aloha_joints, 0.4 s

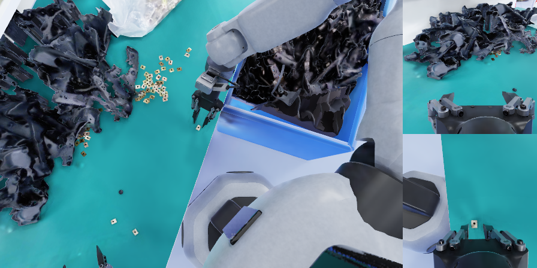R joints 39 39 -111 103 41 -1 -39, 340 -144 18, -13 48 -87, 97 25 0, 27. L joints 121 -71 -70 -136 -27 30 28, 294 324 133, 77 -23 -59, -27 -96 2, 90. Camera 182 10 906, 14 -15 -98, -72 -69 0
[2.118, -1.231, -1.228, -2.378, -0.465, 0.523, 0.494, 1.00, 0.681, 0.687, -1.937, 1.794, 0.719, -0.025, -0.681, 0.31]

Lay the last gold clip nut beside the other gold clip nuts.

[2.118, -1.231, -1.228, -2.378, -0.465, 0.523, 0.494, 1.00, 0.655, 0.705, -1.933, 1.785, 0.720, -0.024, -0.665, 0.00]
